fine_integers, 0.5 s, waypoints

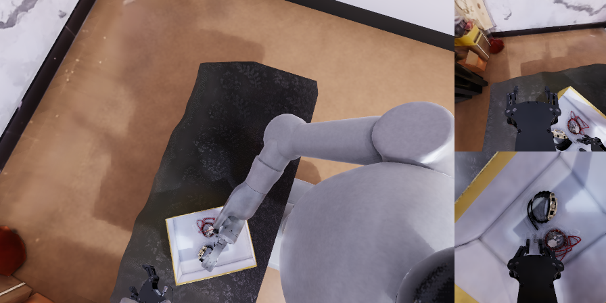R 247 146 35, 7 33 -94, 98 -20 0, 23. L 458 324 228, 80 -11 -59, -15 -99 -2, 69. Camera 287 -37 1021, 6 -17 -98, -94 -35 0
24654,14561,3466,-22434,-18281,-3921,2268,45809,32432,22785,27497,-2230,13883,6940

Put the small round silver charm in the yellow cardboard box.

24320,11930,13469,-22029,-17978,-4666,6368,45828,32445,22815,27497,-2230,13877,6940
